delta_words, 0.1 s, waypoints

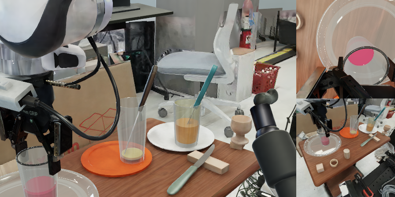R -185 340 599, 0 100 0, -88 1 48, 68. Camera 434, 0 35 94, 100 0 0

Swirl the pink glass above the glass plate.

R right 23 up 25 near 7 tipaway 0 close 15
